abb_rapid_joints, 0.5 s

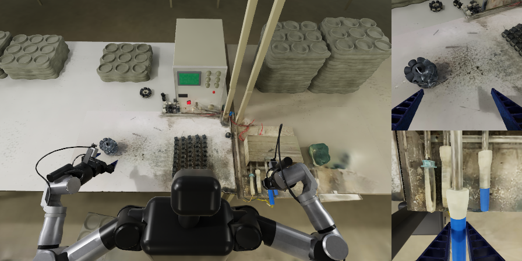R joints 44 -81 -60 -134 -95 89 -67, 206 -415 110, 17 0 -98, 2 -100 0, 23. L joints 46 66 59 -122 109 52 118, 337 425 179, 75 -29 -60, -37 -93 0, 103. Camera -109 -15 1203, 51 -1 -86, 0 -100 2
T_ROB_R: MoveAbsJ [44.0,-80.8,-60.4,-134.3,-95.5,89.3,-66.7], vmax, fine, tool0;
T_ROB_R: g_MoveTo 23.4;
T_ROB_L: MoveAbsJ [46.5,66.3,59.2,-121.6,109.1,51.7,117.7], vmax, fine, tool0;
T_ROB_L: g_MoveTo 103.4;

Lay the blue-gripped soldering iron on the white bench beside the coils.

T_ROB_R: MoveAbsJ [40.2,-98.4,-55.1,-139.0,-98.1,79.6,-48.0], vmax, fine, tool0;
T_ROB_R: g_MoveTo 0.0;
